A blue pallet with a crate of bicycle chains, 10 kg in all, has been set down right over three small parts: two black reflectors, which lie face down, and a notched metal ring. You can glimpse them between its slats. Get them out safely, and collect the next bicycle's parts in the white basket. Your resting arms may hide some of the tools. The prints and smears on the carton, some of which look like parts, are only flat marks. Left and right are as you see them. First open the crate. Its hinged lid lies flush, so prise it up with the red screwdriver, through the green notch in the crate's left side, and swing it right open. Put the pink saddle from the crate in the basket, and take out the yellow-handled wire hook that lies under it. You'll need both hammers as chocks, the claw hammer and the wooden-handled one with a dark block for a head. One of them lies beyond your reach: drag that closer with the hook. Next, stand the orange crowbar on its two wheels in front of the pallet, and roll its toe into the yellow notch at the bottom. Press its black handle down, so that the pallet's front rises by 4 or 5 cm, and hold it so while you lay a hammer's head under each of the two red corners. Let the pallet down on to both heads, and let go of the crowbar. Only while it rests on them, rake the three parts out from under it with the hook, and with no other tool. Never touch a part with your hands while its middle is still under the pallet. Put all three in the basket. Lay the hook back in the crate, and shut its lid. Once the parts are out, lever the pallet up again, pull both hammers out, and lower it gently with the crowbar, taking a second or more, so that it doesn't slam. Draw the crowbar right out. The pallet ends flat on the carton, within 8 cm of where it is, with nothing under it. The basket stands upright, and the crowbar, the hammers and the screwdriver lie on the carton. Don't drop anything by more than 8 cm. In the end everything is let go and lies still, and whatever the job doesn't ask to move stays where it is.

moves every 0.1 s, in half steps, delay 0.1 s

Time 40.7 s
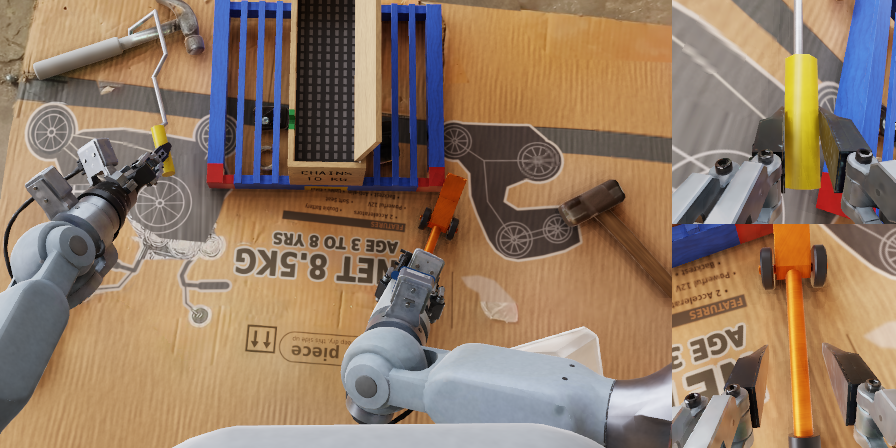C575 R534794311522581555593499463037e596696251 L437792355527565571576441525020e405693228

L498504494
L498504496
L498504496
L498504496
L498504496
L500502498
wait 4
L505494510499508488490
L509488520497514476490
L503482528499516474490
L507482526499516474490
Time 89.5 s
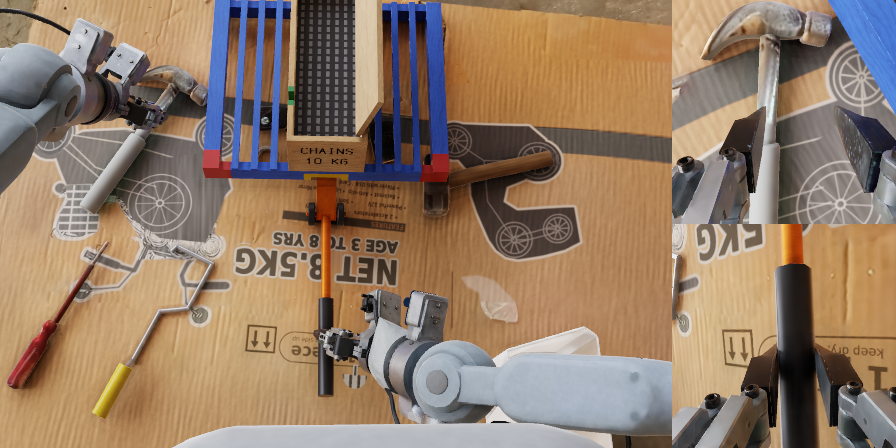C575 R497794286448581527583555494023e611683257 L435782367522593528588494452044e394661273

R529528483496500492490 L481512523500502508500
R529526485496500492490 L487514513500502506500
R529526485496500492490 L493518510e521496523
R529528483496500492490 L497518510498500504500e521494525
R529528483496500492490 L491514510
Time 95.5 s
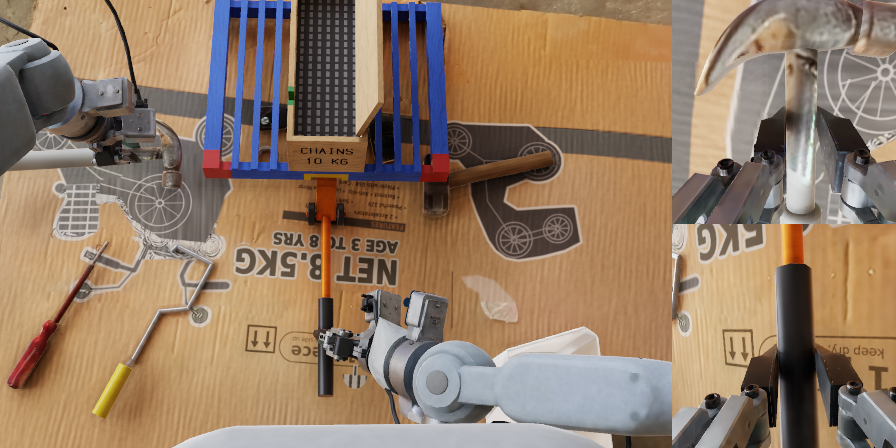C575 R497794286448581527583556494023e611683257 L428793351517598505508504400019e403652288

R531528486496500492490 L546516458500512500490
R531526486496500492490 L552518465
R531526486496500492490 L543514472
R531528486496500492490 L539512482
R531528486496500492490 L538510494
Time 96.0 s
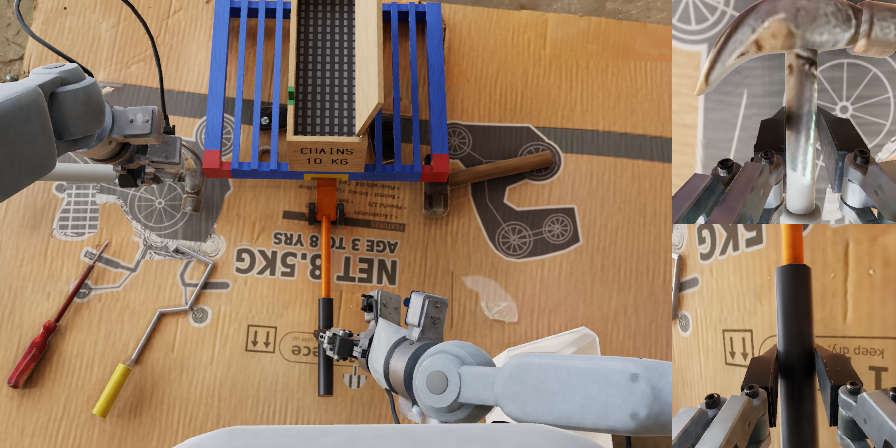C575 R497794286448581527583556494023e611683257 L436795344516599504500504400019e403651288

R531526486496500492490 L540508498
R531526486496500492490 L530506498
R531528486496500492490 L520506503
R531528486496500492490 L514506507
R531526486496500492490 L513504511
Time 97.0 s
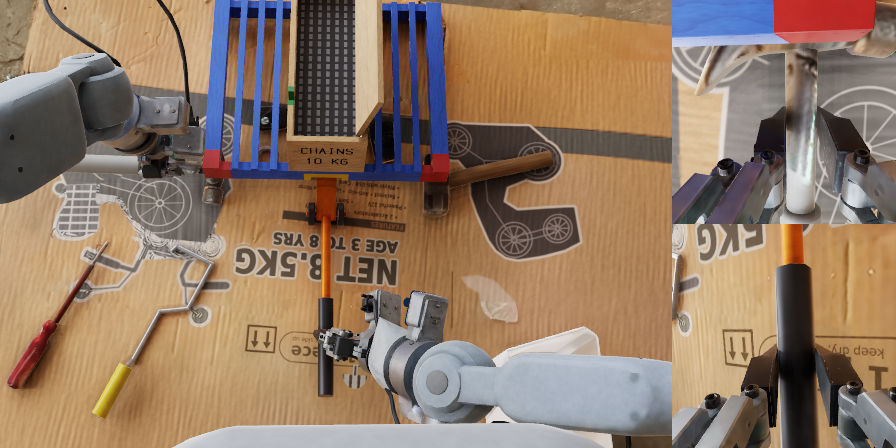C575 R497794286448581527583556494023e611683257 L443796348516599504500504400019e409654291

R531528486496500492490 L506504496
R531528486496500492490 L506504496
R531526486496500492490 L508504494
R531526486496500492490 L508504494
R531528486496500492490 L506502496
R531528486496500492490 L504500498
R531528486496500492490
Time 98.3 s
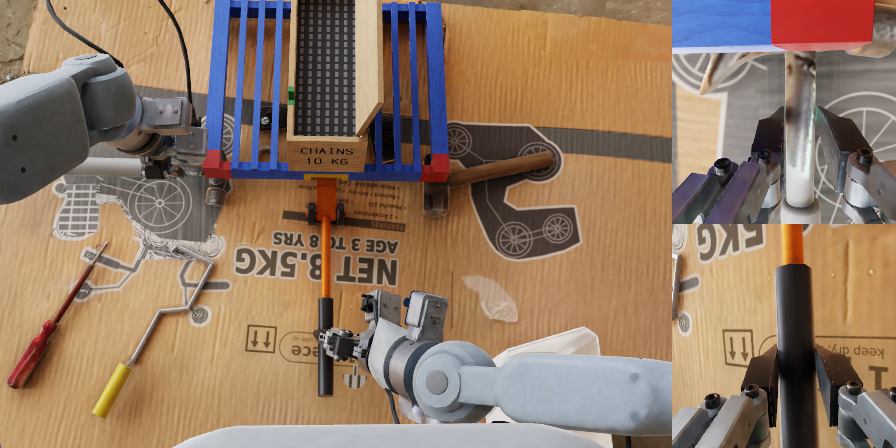C575 R497794286448581527583556494023e611683257 L444797348517598504500504400028e409654291

R531528486496500492490 L498502498500500500505
R531528486496500492490
R531528486496500492490
R531528486496500492490
R531528486496500492490 L495472490498496500500
R531528486496500492490 L489444479500492500500
R531528486496500492490 L491434484502492500500
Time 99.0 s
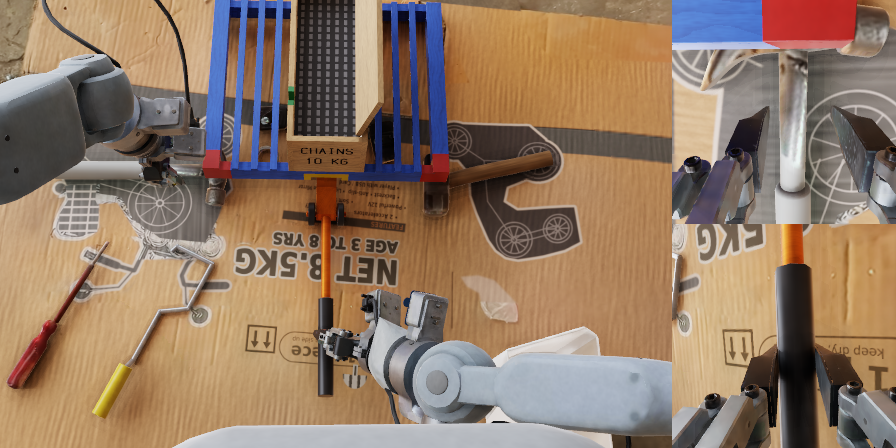C575 R497794286448581527583556494023e612683257 L442792346516599505504504400040e404651289

R531520484490500491490 L498452464500486500500
R531512482484500491490 L497466448500480500500
R531506482482500493490 L491478433502478498500
R531506482484500493490 L495484432502478498500e443496439
R529508483486500491490 L496490428502476498500e449502439
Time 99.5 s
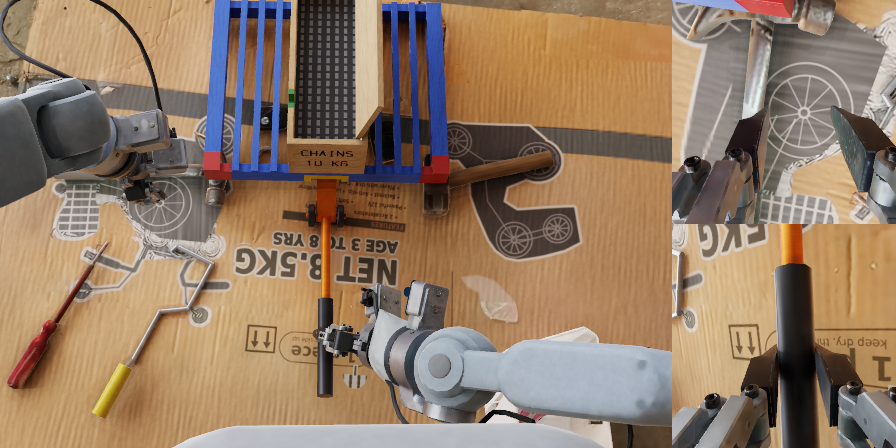C575 R497791286447583521583555490024e613682259 L439784336514599509520506402040e392643280

R529508485486500491490 L498496426502476498500
R527508487488498493490 L494496426502478498500
R525506489490500495490 L494496426502478498500
R520502493490500495490 L492496427502476498500
R518500495492500496490 L494496428502478498500
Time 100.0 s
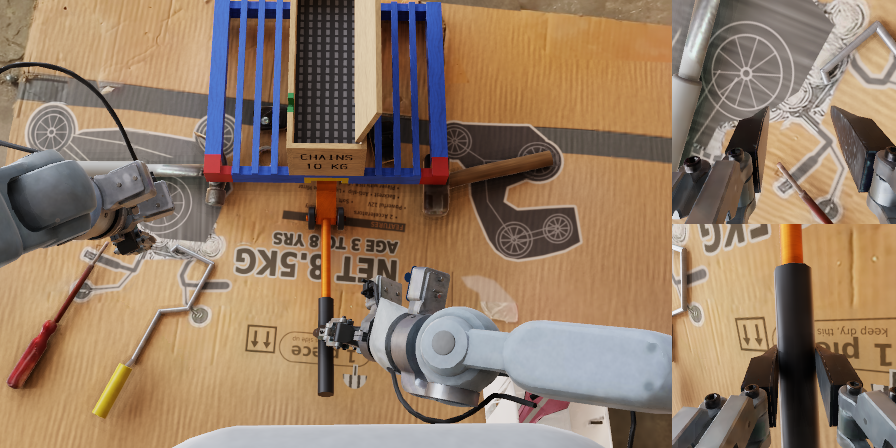C575 R497788285448584514583554486023e614680260 L435782320512598515541509409040e380643266

R514500499494500496490 L492496427504478498500
R510496507496502498490 L490496425504478498500
R507492514 L490496423502478498500
R505488516498502500490 L492496427502478496500
R505492514 L492496427502478496500
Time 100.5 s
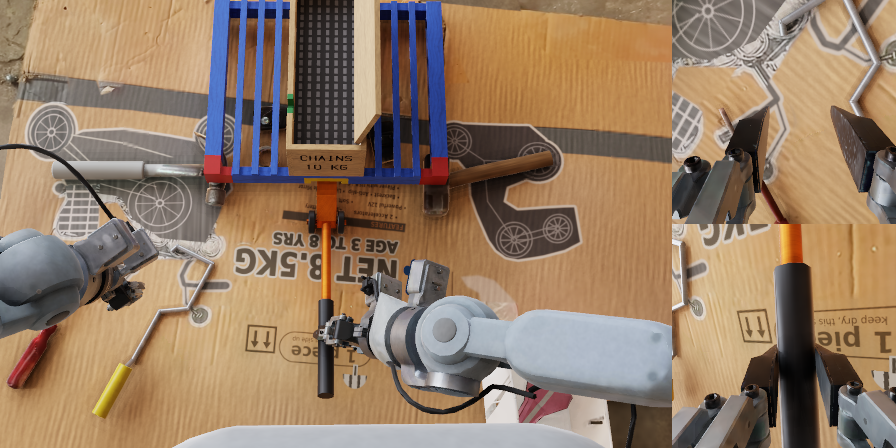C575 R497786284448585509583553483024e614679261 L431781303509597522560512421040e374641252

R507498510 L488496427502478496500
R506500506 L490496427502480496500
R506502506 L488496427502480496500
R506502506 L488498423500480496500
R506502506 L486498423500480496500
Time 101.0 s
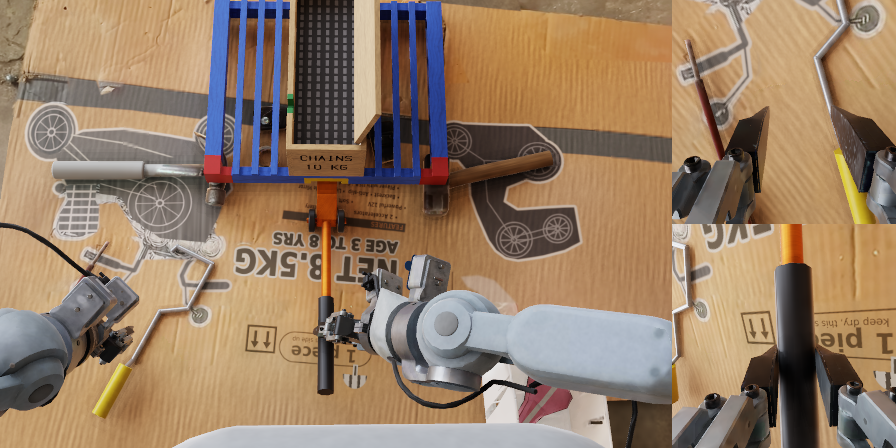C575 R497785285448585509583553483023e614678261 L428780287507596527575513435040e370638241

R506502506 L488500425500480494500
R506502504 L486502423500480494500
R506502504 L491502449500488498500
R504502502 L492506456500490498500
L494508462502488496500
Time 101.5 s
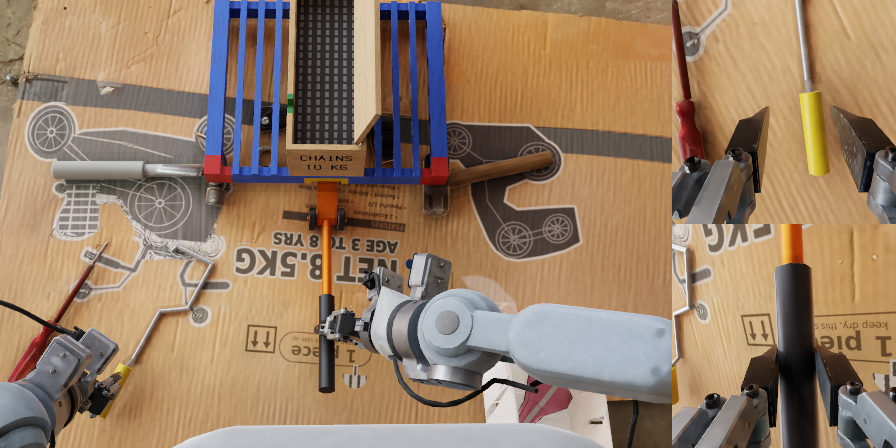C575 R498785286448585510583553483023e615678261 L425779272507595531585511448040e368635234

L489512449498490496500
L490508467498494498500
L489514481
L495520490500496500500
L497522490
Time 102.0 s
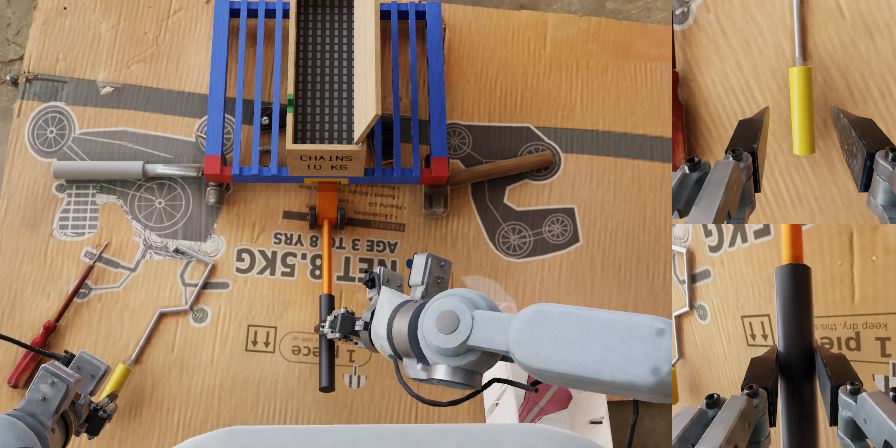C575 R498785286448585510583553483023e615678261 L424782266507595531588509454040e368635234

L497518490500498500500
L496518492
L496518492500498500500
L496516492500496500500
L496512492
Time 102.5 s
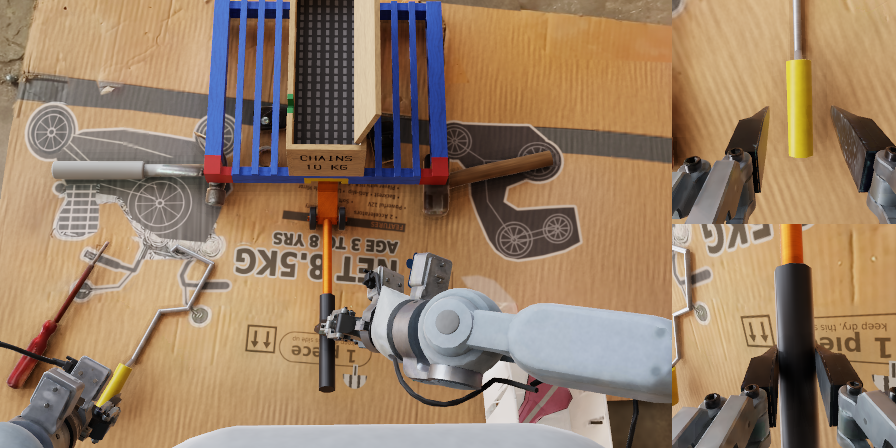C575 R498785286448585510583553483023e615678261 L424786265507594532589509455040e369638235

L498508494
L498504496
L498502496
L498502496
L498502496
hold
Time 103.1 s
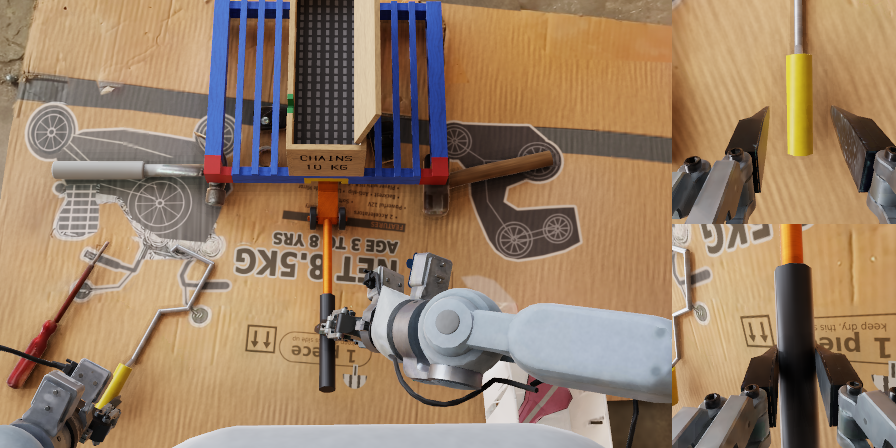C575 R498785286448585510583553483023e615678261 L423787264506595532589509456040e369639236

hold
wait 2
R500500500500500500520 L502514506500500496500
R500500500500500500520 L503526510500500494500
R498498500500500502517 L497528512500500496500
R494496498500498502505 L498516508
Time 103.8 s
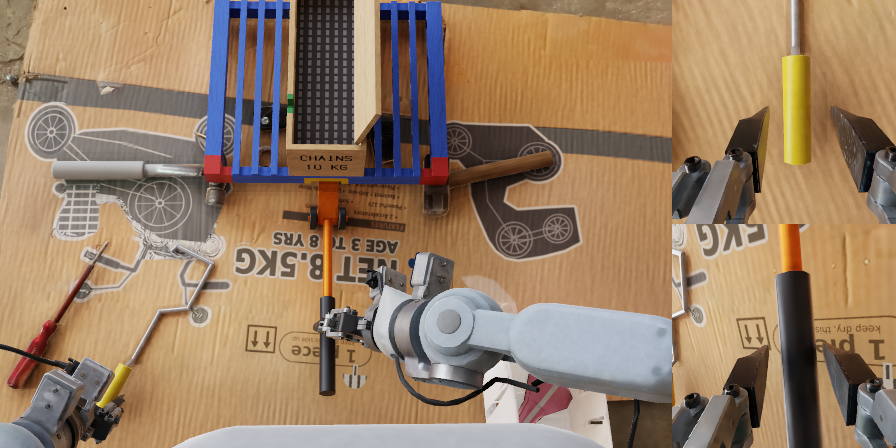C575 R499786286449585510583552482039e615678261 L424790265509594532590506456040e370641237

R496498498 L498514508500498498500
R496498498 L502514506
R496498500 L500514508
R496498500 L502514508500500498500
L502514508500500496500
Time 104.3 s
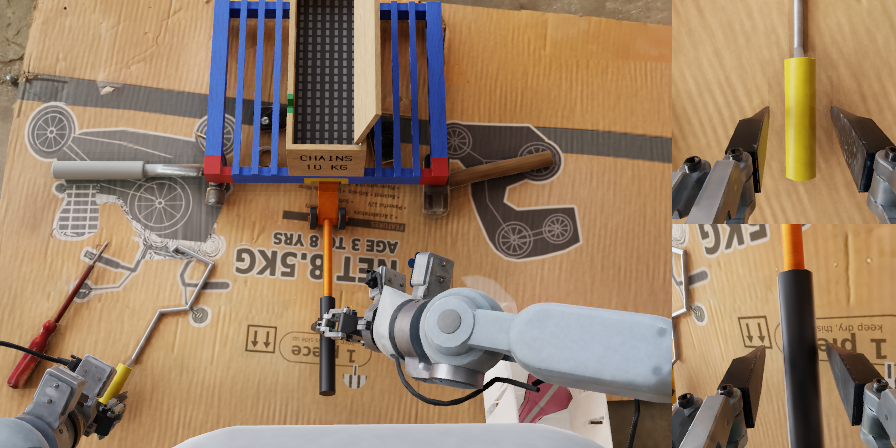C575 R498786286448585510583553483042e615678261 L424794266511594532590505457040e371644238

L500514508
L498508506
L500502504500500498461
L500500504500498498461
L498500504500498500473
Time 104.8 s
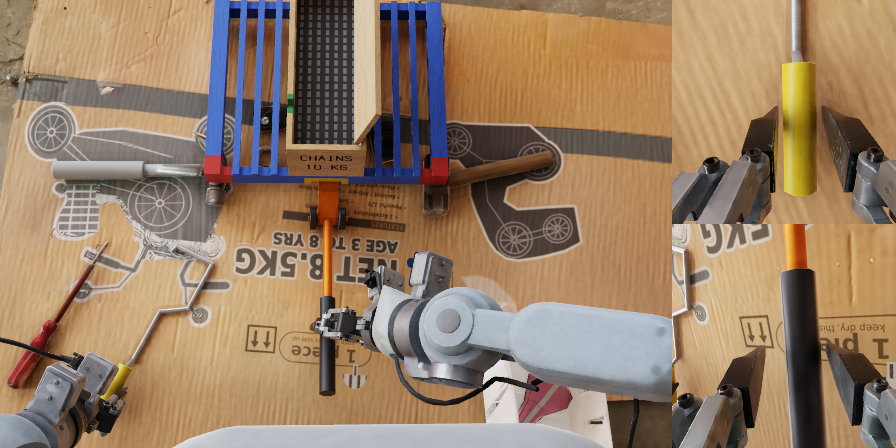C575 R498785286448585509583553483042e615678261 L425796267513594531590502456024e371646239

L496500504502500500482
L496500504502500500482
L498500502500500500481
hold
hold
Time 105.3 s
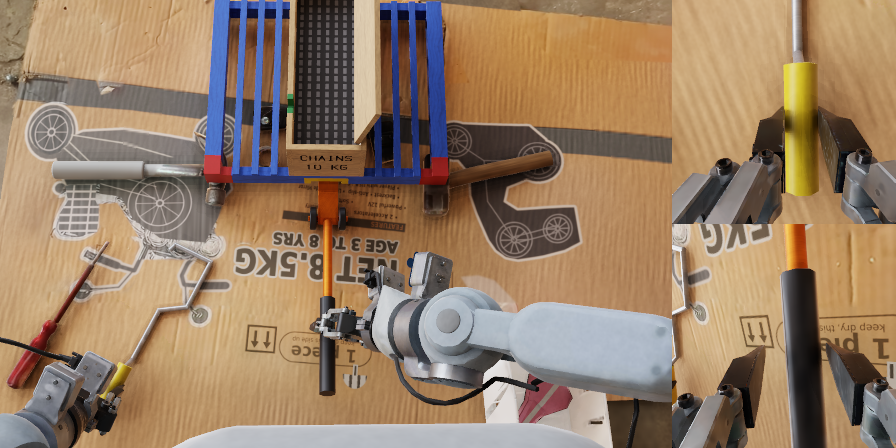C575 R498785286448585509583553483042e615677261 L424796267513594532590503457020e371645239

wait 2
R520462505504496500509 L518468505500494500490
R540426510508492500509 L536436510500488502490
R553432525516488499506 L567444515502486498490
R549452531520484501500 L583470514502484496490
R554470531520482501500 L584488510500484496490
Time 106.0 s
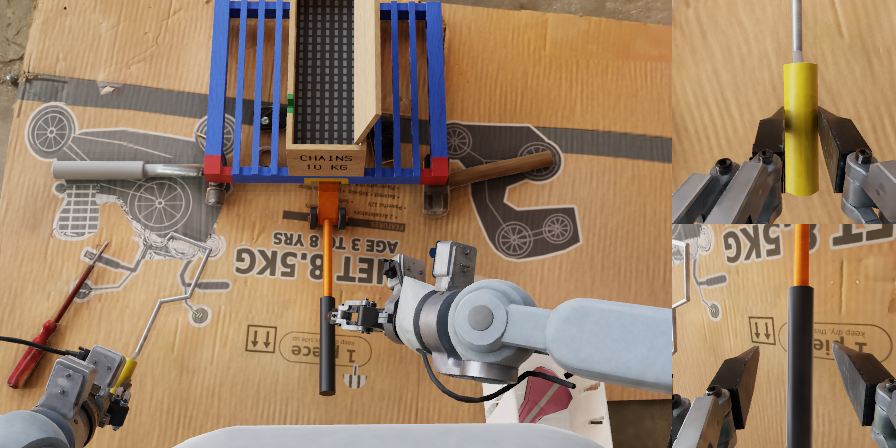C575 R505774289447584512584554494050e623669260 L430788269507594533594505465020e371644239

R560478535520482499500e539460476 L584494506500486496490
R560482539520482497500e535462476 L582496506500486498490e524556509
R560484541520484499500 L582496504500486498490e528560507
R560486541522484499500 L580496504500484496490
R566490541522484497500 L580496506500484496490
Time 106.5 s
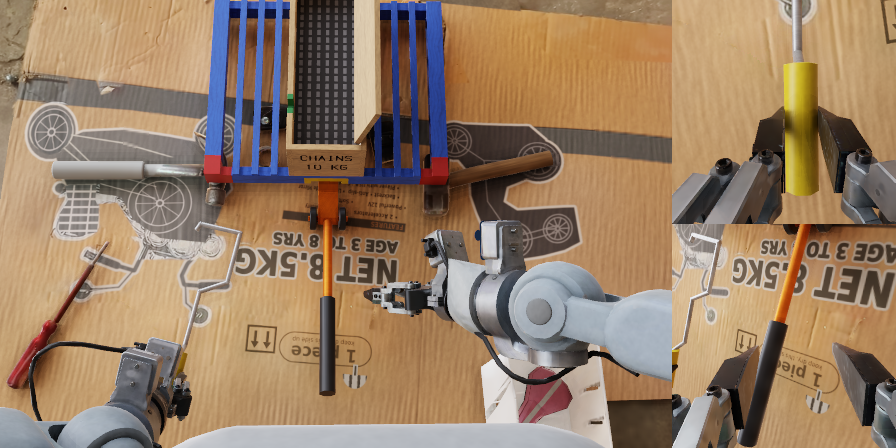C575 R518768298444581519583553519050e632659256 L449787271503594534598504479020e377658243

R564490539520482497500 L578496508500484498490
R566490543520482499500 L580498510500484498490
R566488545520484499500 L575504520500484498490
R568490544520484497500 L564512531500484498490e550562507
R566490543520484497500 L548522546502488500490e546552504
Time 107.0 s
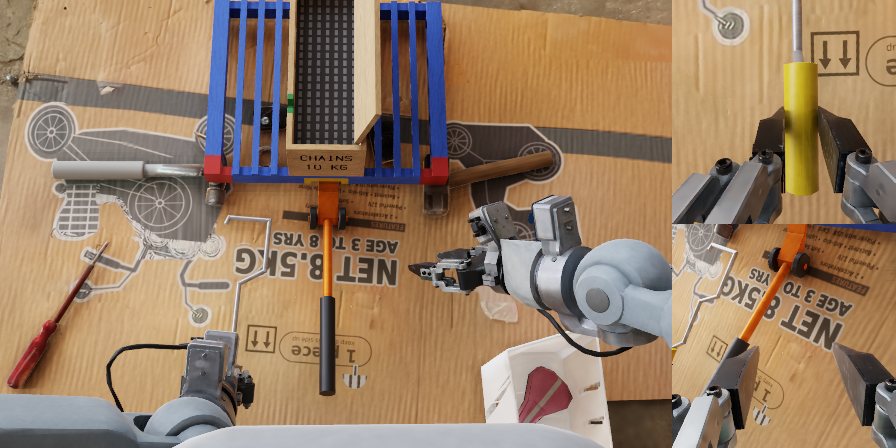C575 R533765308440577523577547543050e637650252 L467787274499594533600503494020e388672248

R568490544520484497500 L535530552502488500490
R545494528512492499500e509490482 L516520533502492500490
R541496526510494499500e507494484 L505506514
R537494522512490499500
R547496528512492497500
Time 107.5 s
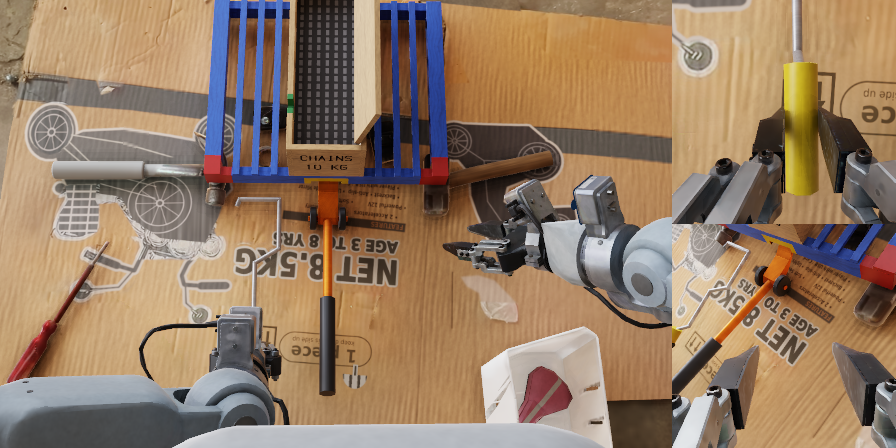C575 R545762316437573526570539559050e640646249 L473791282497594534600503501020e395679250

R529496520508496498500
R523496517506496500500
R523496515508494500500
R529496518508496498500
R523498513
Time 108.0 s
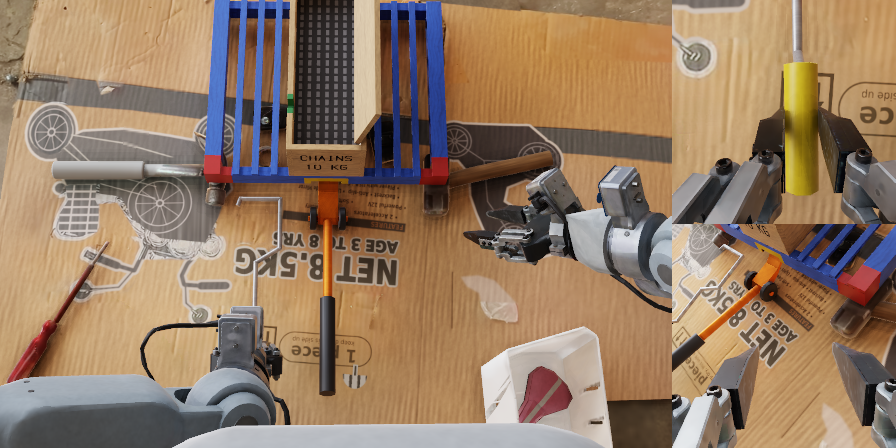C575 R549761319436571527567535565050e640644249 L473791282497594534600503501020e395680250

R519498513504498498500
R517496513506496498500
R519496513506496500500
R519498511
R518500509
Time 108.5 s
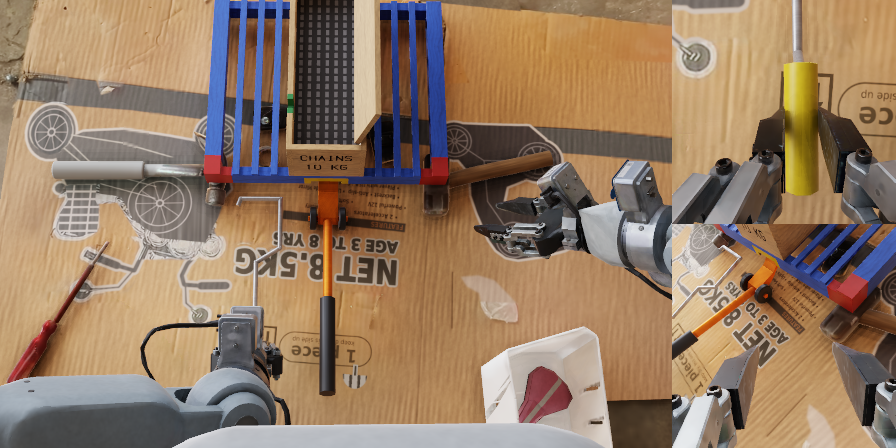C575 R552760321435570528564533569050e640644248 L473791282497594534600503501020e395680250

R510500505
R506500504
R506500502
R506500502
R506500502
R504500502
hold
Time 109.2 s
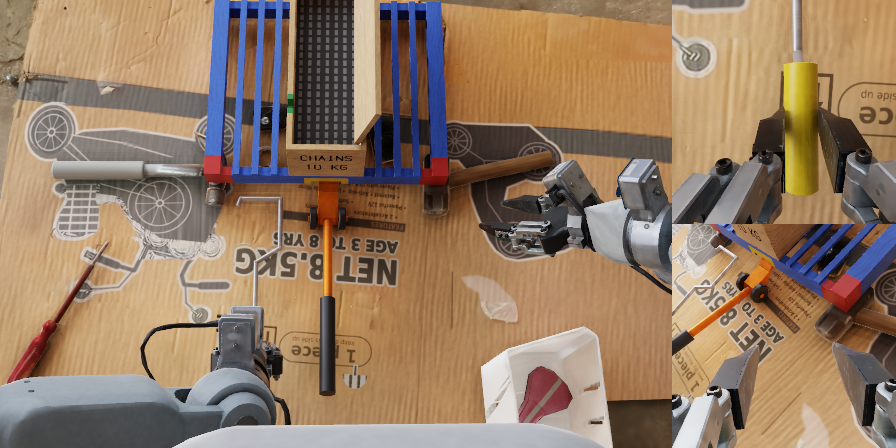C575 R553760322435570528565532569050e641643248 L473791282497594534600503501020e395679250

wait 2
L501504526498502500490
L501506552498504500490
L498498578
L498494578498500500490
L500492576494500500490
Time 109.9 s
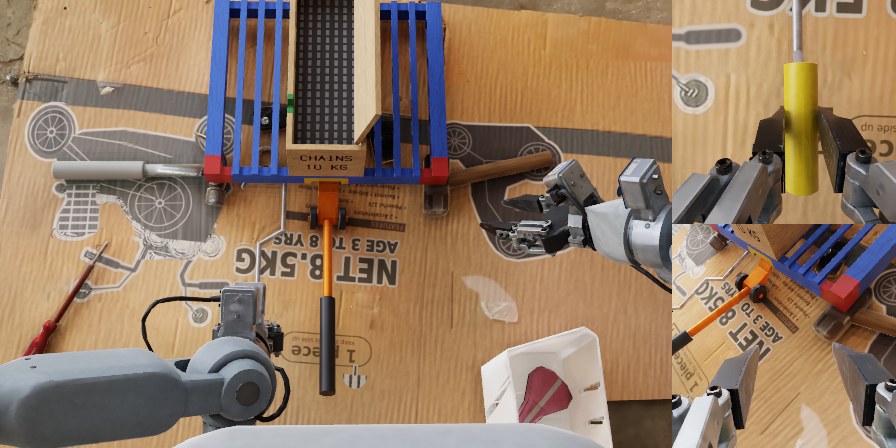C575 R554760322435570528565532569050e641643248 L473792290498595532600503499020e396679253

L500486580494500500490e509498520
L498486580494498500490e509500518
L498488576494498500490
L499500552494498500490
L497512526494498500490
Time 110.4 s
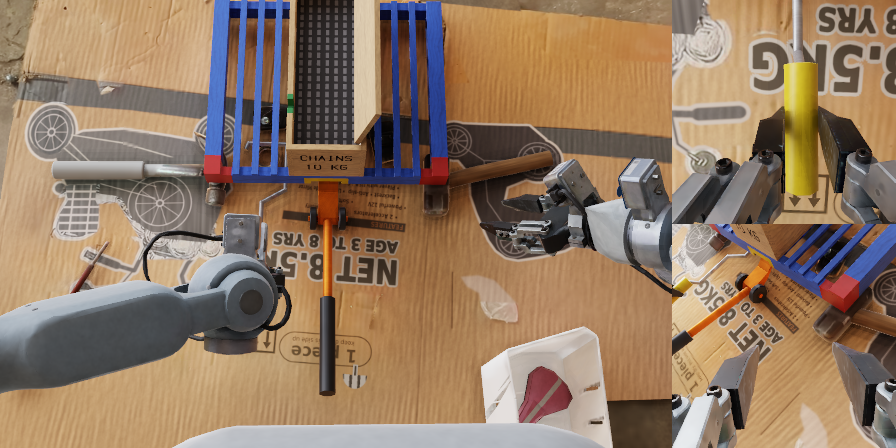C575 R554760322435570528565532569050e641643248 L474790308498597525600502499020e398678259

L493514478494502500490
L489506449498504500490
L488506427498506500490
L492506421498508500490
L488504425498508500490e476498459
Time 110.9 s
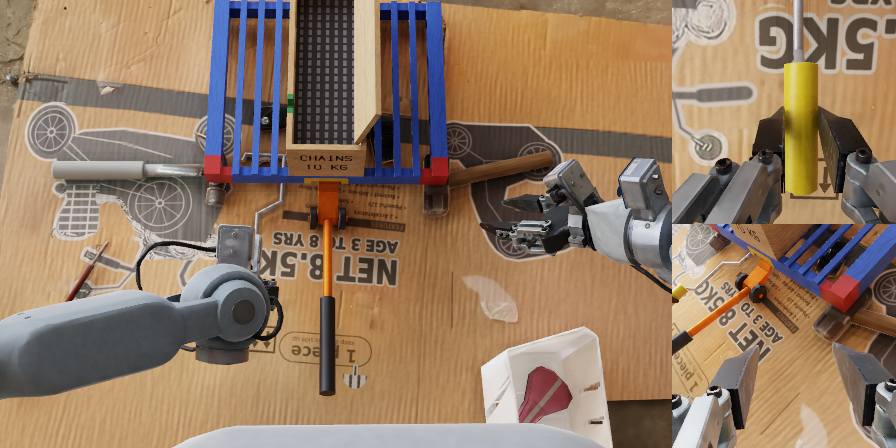C575 R554760322435570528565532569050e641643248 L471792298498597524600503496020e395677255

L484504425498508500490e474496455
L480502427498508500490
L478502429498510500490
L476502429498510500490
L474502429498510500490
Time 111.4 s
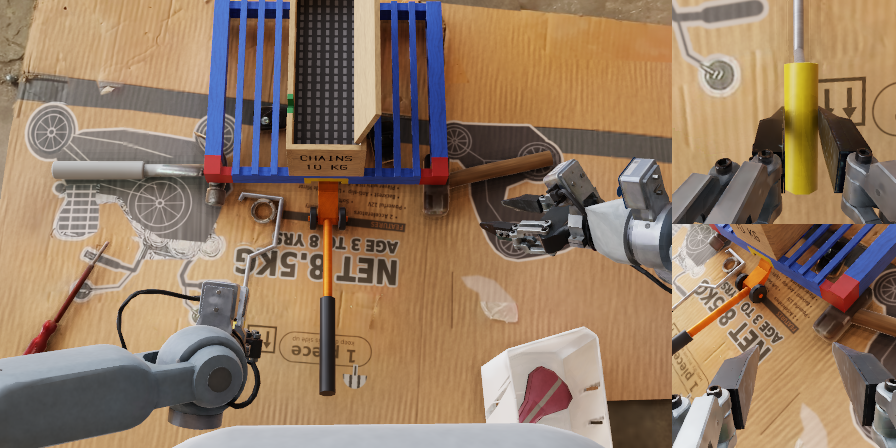C575 R554760322435570528565532569050e641643248 L466793283499597524599503489020e390675248

L474502429496510500490
L472502428496510500490
L472500430498510500490e474478461
L472502428498510500490e476478459
L486494461498506500490
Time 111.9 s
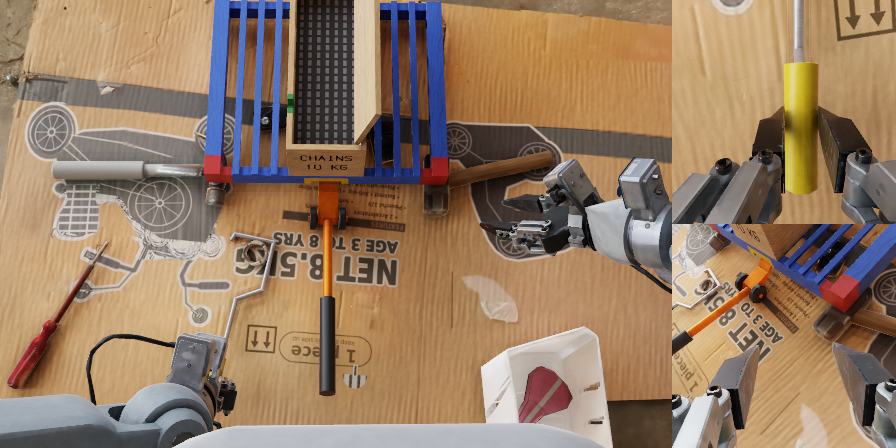C575 R554760322435570528565532569050e641643248 L459793268501597523598504480020e384670241

L498488498
L521480521506496498490
L533474530516490497490
L551494531514488495490
L553518527510486497490
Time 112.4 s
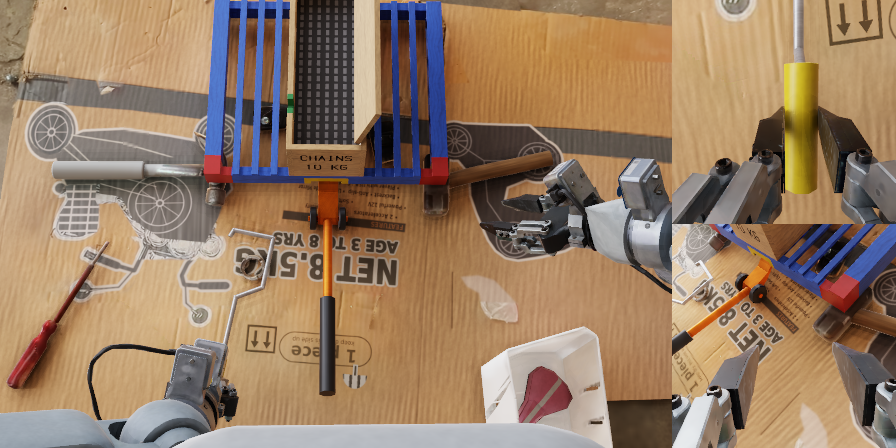C575 R554760322435570528565532569050e641643248 L462790269501596529598504483020e384671239

L529516524506492498490
L521516517506494500490
L523518523508490500490
L533518522506492498490
L513512513
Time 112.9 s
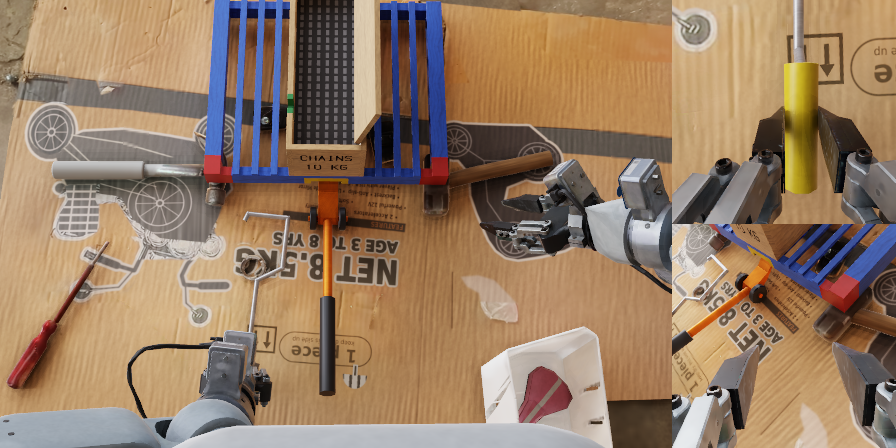C575 R554760322435570528565532569050e641643248 L471794275500593536600503492020e392680239

L509510510502496500490e515516489
L511510513504494500490e517518489
L515510511504494498490
L512508509
L510508509502498500490
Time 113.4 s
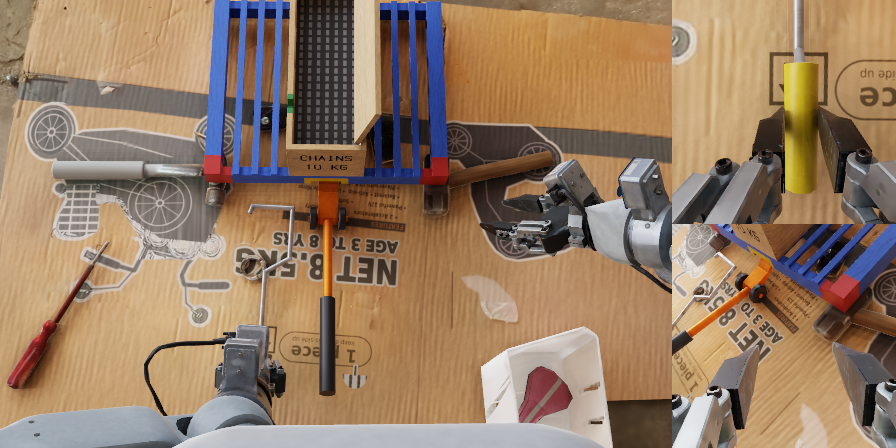C575 R554760322435570528565532569050e641643248 L475796278499592539600503496020e396684239

L512506509502496500490
L510506509
L508506506502498500490
L504504504
hold
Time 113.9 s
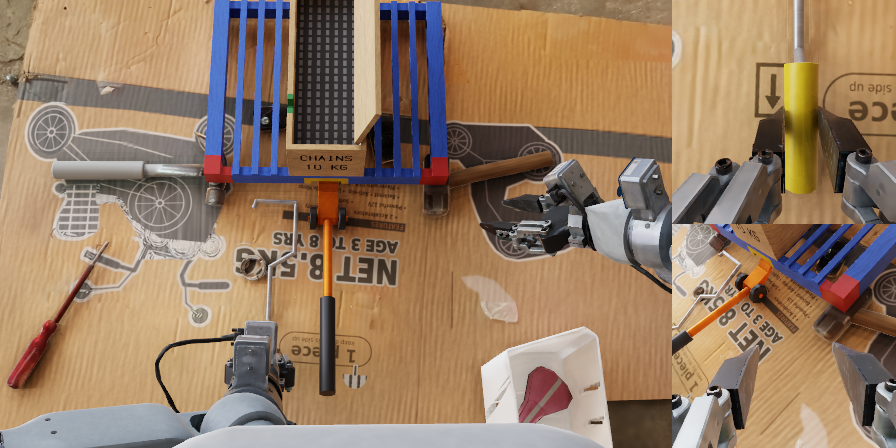C575 R554760322435570528565532569050e641643248 L477798280498591541600503498020e399687239

hold
hold
L500490506494498502490
L499478514488496503490
L505478552
L506490576504500498490
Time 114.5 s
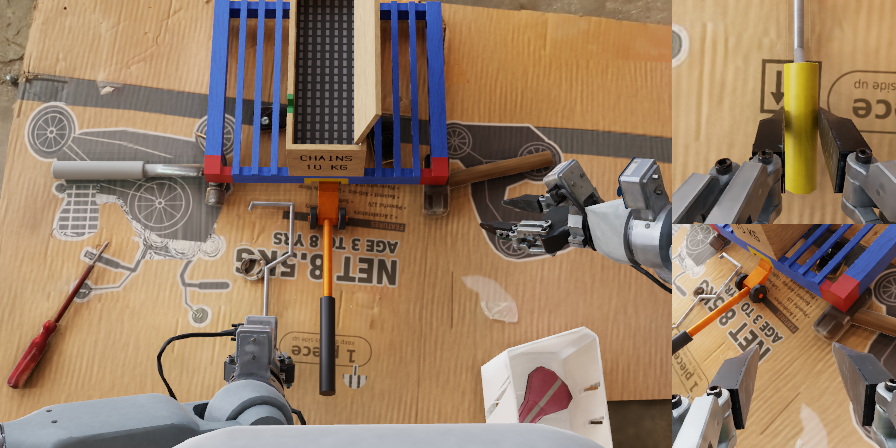C575 R554760322435570528565532569050e641643248 L477796283496594535600504500020e400687241

L500498582
L496500576
L500494580e515506517
L500494580e515506515
L500494578
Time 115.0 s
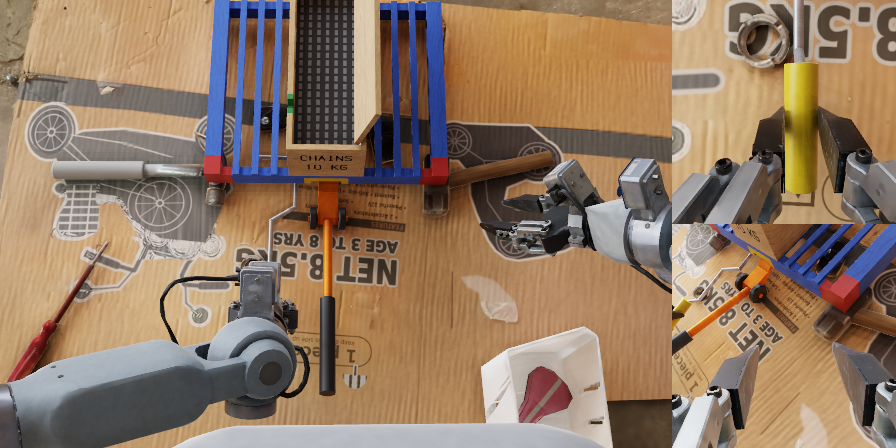C575 R554760322435570528565532569050e641643248 L478796300496593537600504499020e402687247

L498494578
L498492580
L498492580
L498494580
L496492580e523504523
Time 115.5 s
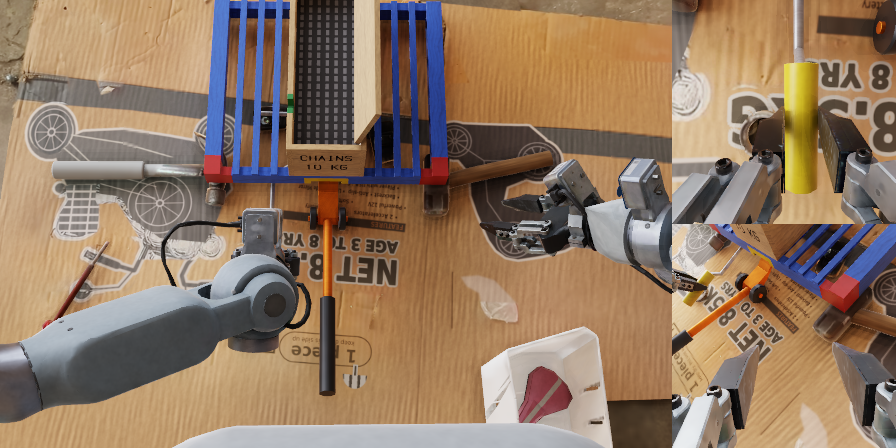C575 R554760322435570528565532569050e641643248 L478795317497593537600504499020e406687253

L497486552490498501490e517502521
L497478524480498501490
L501472520478500499490
L499470520478498499490
L500492506488498501490
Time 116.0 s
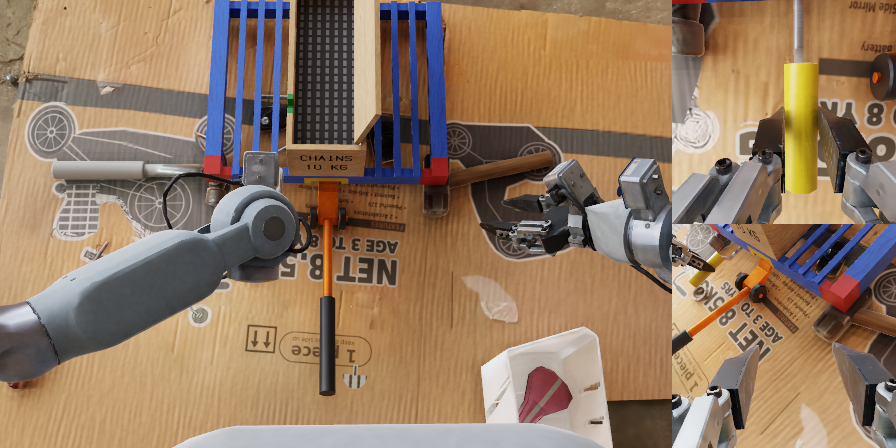C575 R554760322435570528565532569050e641643248 L478791325496598520600504499020e409687260

L500512494e499488518
L498520458e484490501
L495508442
L498504430
L504504426
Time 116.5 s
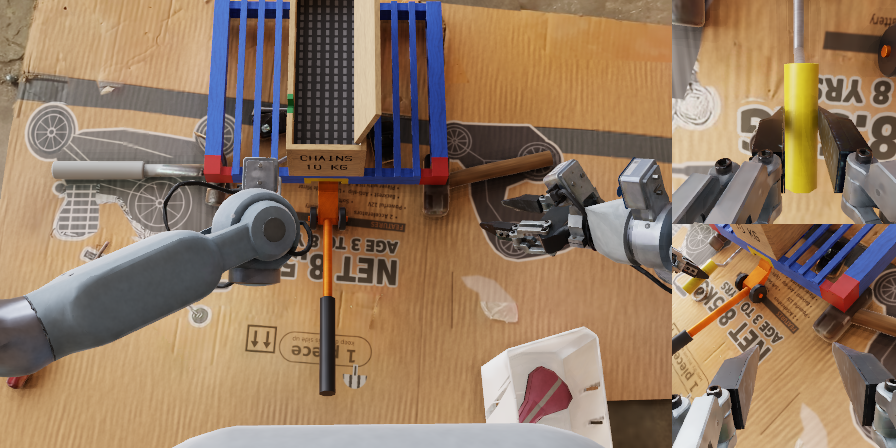C575 R554760322435570528565532569050e641643248 L477792318495598520600505500020e408685260

L502504428
L504504428
L504504426
L502504426
L502504426
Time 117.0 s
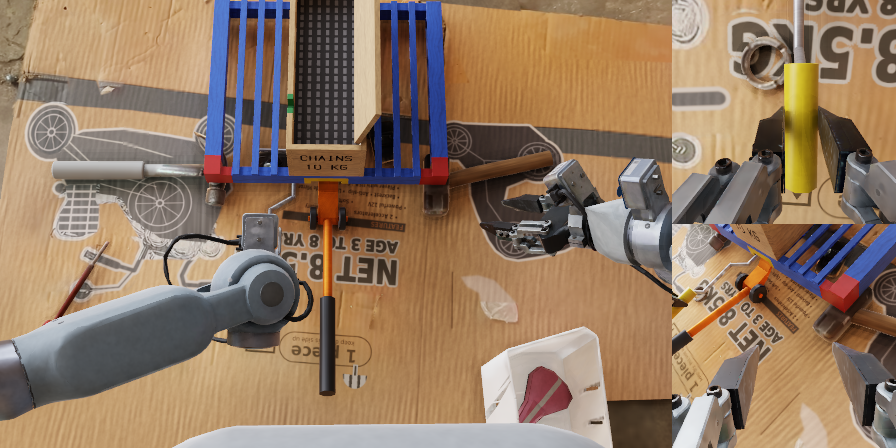C575 R554760322435570528565532569050e641643248 L477793301495598520600505500020e404686252

L502504426
L500504426e484504455
L498502426e484504453
L500502430
L499502442
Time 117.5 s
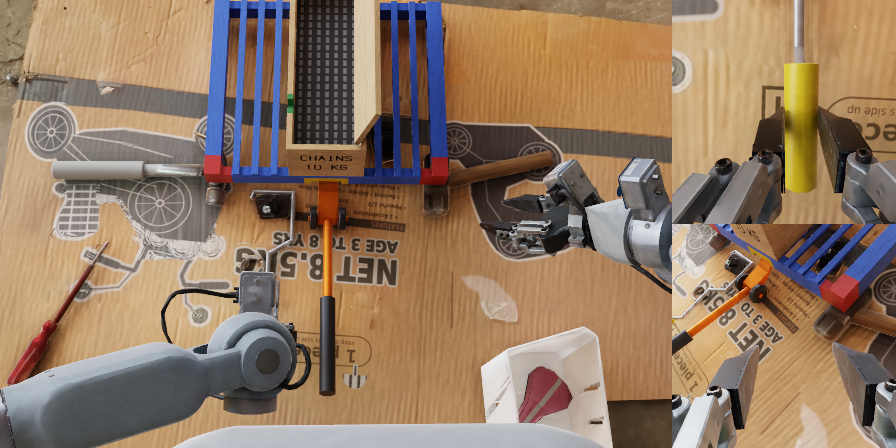C575 R554760322435570528565532569050e641643248 L477794283495598520600505500020e400687243

L498502454
L499496482
L502492506
L501472510504500498490
L502454506508500498490
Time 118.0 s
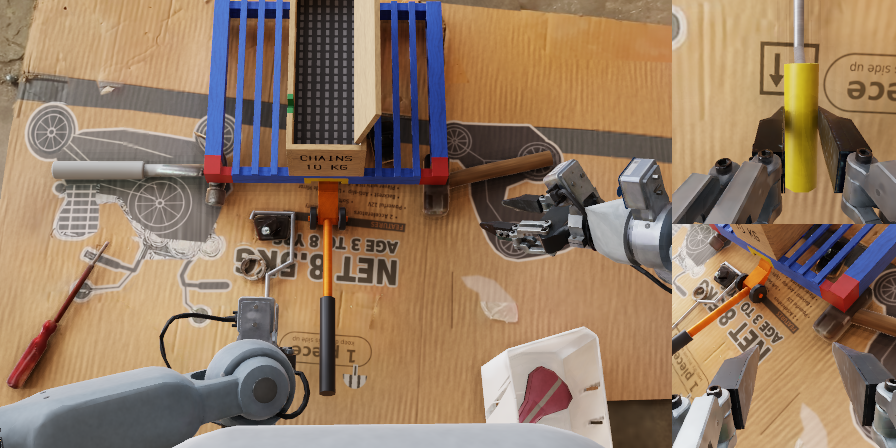C575 R554760322435570528565532569050e641643248 L477793278495598519600505500020e399687240

L502466498
L504488494
hold
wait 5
L498454504492508502490
L497408510486516501490
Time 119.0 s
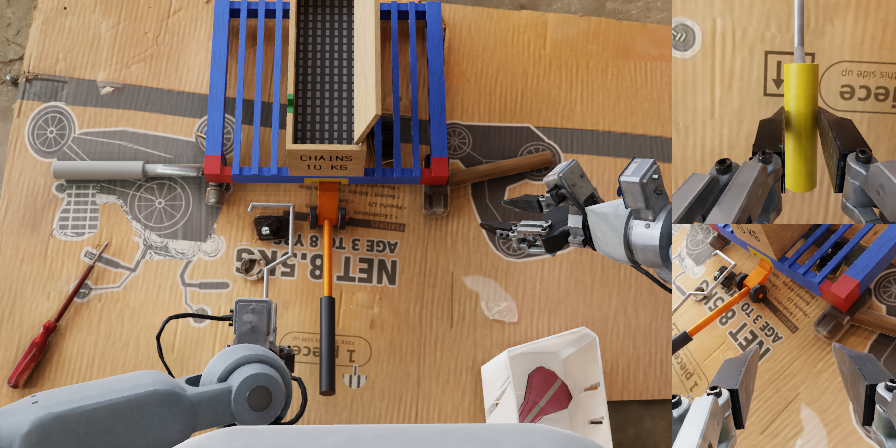C575 R554760322435570528565532569050e641643248 L476787277495598520600505498020e397685241

L528402531492516498490
L551424529494516498490
L569462516496512498490
L571484518500508500490
L572500508500508500490
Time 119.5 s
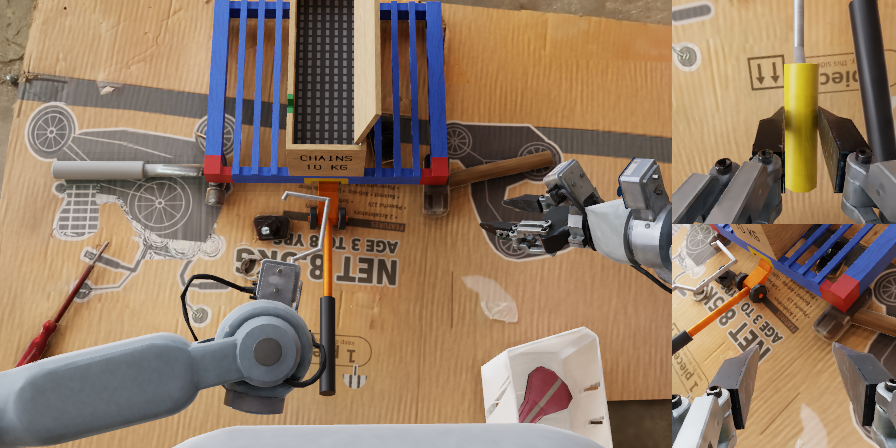C575 R554760322435570528565532569050e641643248 L487771280497599512599505485020e402685250

L568504509500508500490e553516551
L566512507500508500490e553512555
L564516511502508502490
L556530505506500500490
L554540505512492499490
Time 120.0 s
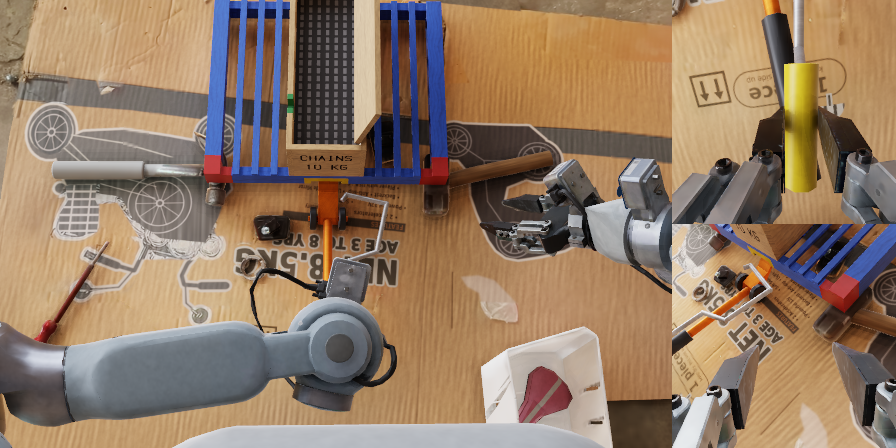C575 R554760322435570528565532569050e641643248 L503773281498599514598505480020e415691257

L542552492510490499490e546522500
L541558488508490498490e546520498
L530556498510490501490
L526548495508492500490
L520540491506494500490
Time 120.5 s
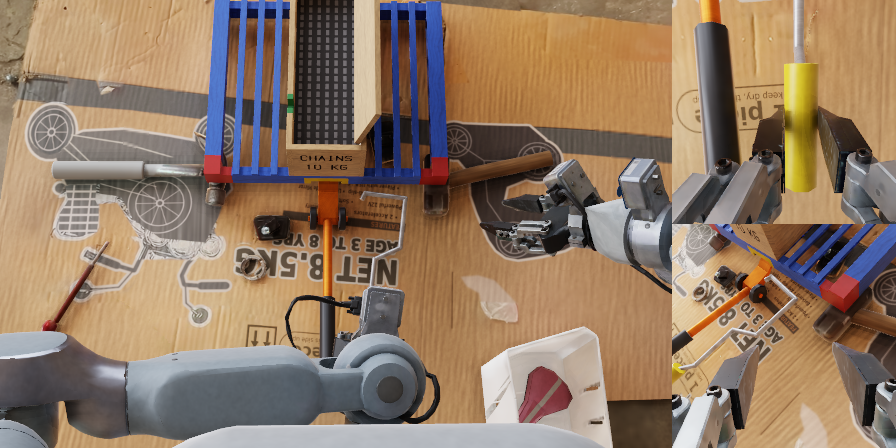C575 R554760322435570528565532569050e641643248 L514786281498597524599504490020e426697256

L510522495
L510518497502496500490
L512520501
L512520497502498500490
L508516498504496500490
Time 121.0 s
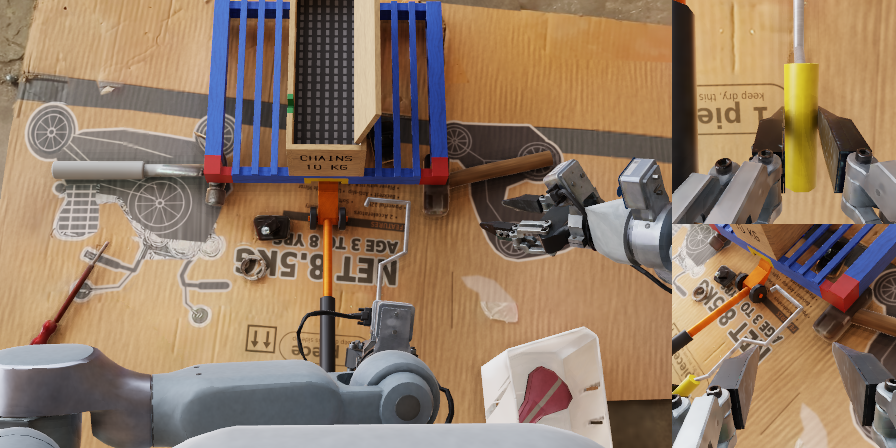C575 R554760322435570528565532569050e641643248 L517792281497596527600505493020e431699254

L510514499
L510514497502498500490
L508514500
L508514496502498500490
L506508500
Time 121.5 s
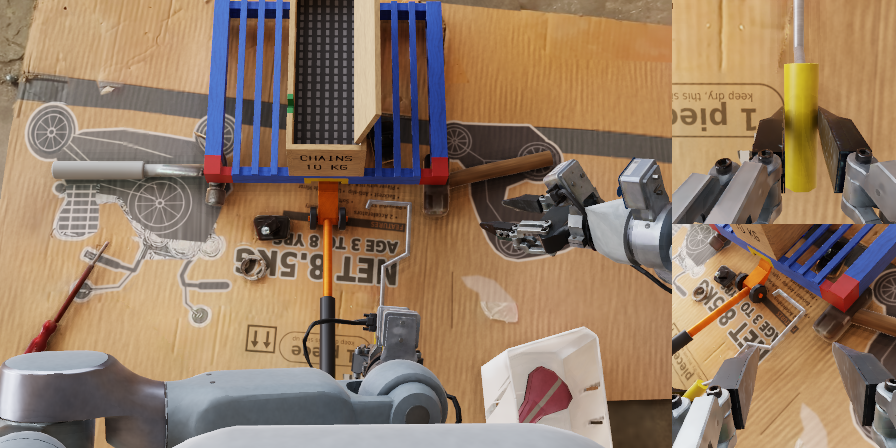C575 R554760322435570528565532569050e641643248 L519795281497595530600505496020e433700252

L504502498
hold
hold
L510504509502496498490
L519510515504492496490
L514510537504494498490
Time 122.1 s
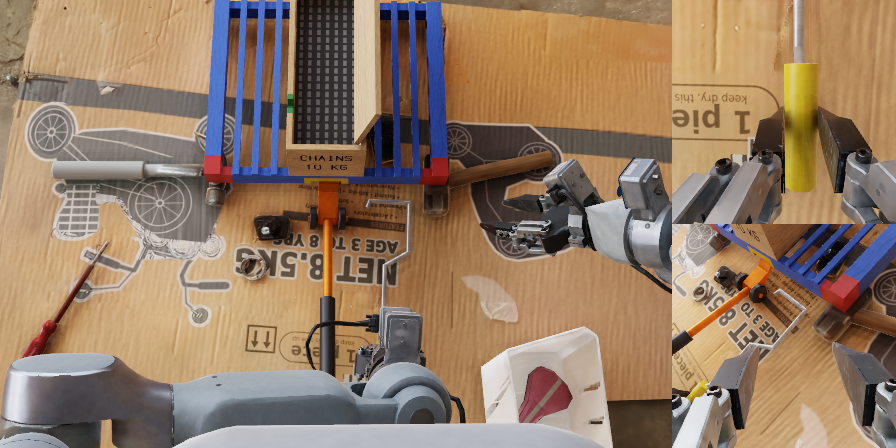C575 R554760322435570528565532569050e641643248 L521796282497595531600503499020e435701253

L503506554
L496500570
L498498572504498500490
L500496570e509496514
L501496568e509496514
